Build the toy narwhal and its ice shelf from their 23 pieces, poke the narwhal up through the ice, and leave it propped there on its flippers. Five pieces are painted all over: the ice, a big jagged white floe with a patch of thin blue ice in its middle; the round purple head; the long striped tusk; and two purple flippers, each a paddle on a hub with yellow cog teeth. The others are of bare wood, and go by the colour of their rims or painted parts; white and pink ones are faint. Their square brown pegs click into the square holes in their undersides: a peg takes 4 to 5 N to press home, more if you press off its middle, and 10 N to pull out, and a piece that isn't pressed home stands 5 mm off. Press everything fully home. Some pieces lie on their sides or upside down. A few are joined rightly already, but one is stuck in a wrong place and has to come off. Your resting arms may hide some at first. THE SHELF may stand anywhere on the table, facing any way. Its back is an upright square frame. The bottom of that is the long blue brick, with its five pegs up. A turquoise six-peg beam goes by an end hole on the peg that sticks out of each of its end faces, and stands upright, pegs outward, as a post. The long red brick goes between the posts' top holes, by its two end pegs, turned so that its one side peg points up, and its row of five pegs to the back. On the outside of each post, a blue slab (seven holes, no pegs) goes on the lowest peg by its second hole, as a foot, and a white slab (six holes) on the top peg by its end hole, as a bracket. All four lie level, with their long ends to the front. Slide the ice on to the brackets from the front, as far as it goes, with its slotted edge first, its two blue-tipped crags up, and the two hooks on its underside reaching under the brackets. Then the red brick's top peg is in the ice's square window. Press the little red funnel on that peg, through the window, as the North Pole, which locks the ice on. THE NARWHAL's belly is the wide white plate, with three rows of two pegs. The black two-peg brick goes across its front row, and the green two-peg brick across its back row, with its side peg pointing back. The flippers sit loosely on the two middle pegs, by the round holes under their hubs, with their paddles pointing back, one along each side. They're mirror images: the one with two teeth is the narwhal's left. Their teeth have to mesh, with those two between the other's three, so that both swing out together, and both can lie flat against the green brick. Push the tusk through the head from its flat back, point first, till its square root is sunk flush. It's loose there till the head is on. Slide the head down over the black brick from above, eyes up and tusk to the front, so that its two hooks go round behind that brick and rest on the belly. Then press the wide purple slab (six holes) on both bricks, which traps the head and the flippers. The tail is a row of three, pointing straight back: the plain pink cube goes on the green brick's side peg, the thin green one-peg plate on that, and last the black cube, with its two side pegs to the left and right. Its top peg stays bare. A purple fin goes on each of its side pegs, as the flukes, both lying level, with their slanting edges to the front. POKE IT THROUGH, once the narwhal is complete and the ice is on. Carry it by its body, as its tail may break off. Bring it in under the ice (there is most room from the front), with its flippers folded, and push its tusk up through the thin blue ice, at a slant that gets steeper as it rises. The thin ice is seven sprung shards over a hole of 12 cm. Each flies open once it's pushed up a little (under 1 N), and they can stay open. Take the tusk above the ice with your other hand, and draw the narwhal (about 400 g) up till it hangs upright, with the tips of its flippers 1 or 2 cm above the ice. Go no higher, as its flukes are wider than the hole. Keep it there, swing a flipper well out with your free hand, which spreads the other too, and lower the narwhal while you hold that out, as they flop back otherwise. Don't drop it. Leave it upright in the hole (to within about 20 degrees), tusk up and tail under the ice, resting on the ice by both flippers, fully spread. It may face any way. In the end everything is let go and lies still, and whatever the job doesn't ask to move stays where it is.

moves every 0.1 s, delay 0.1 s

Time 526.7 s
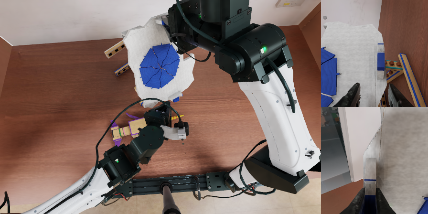C571 R502587340445546569516588455009 L508637298541533585517589458026

R500496498 L501502500
R500496498 L501502500
R500495498 L501502500
R500495498
R500495498
R500495498 L506497513501500498500
R500495498 L510493527502499496500
R500496498 L511492531501500496500
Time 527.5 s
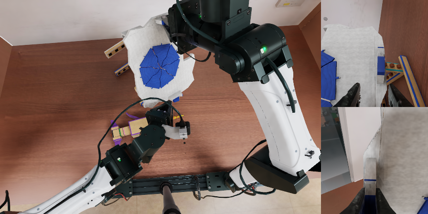C571 R502587340445546569516588455009 L510638301541532586518589458026

R500497499 L512491530501500496500
R500499500500500500492 L513490526502501496500
R500501499 L513492524503501497500
R500502499 L508490517503501498500
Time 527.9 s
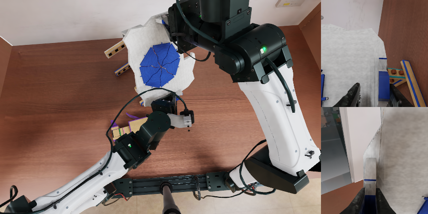C571 R502586340445546570516588456009 L514640309541532585520588458026

R500502498 L504492508502501499500
R500502498 L502494502501501500500
L502496501
R500500498 L501498500500501500500
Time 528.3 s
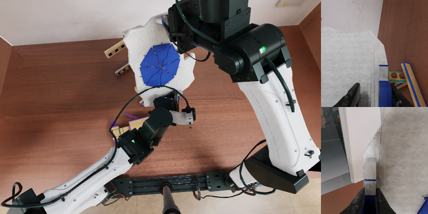C571 R502587340446546570517588455009 L515641311542532585519588457026

R500500498 L501501499
R500500498 L501504498499501501500
R499500498 L500504499
R500500498 L501505497
R500500498 L502507496499502501500
R500500498 L501507496
R500500498 L501505497
R500499498 L501503498
R500499498 L501502498
